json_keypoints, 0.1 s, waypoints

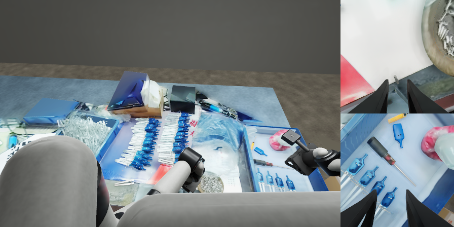R 378 -383 151, 42 6 -90, 53 -83 19, 38. L 334 21 21, 1 0 -100, -62 -79 -1, 23. Base. Camera 63 58 763, 69 3 -73, 0 -100 -4
{"right": {"points": [327.2, -389.8, 259.7, 362.9, -359.0, 145.6, 393.2, -406.8, 156.8]}, "left": {"points": [333.5, 20.8, 141.0, 321.2, 4.4, 20.9, 347.6, 37.9, 21.2]}, "base": [0.0, 0.0, 0.000]}

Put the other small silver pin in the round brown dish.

{"right": {"points": [326.2, -389.1, 259.9, 361.9, -357.7, 145.9, 392.7, -406.1, 157.2]}, "left": {"points": [330.4, 22.4, 133.0, 316.8, 5.7, 12.9, 344.1, 40.5, 13.1]}, "base": [-1.2, 0.2, 0.000]}
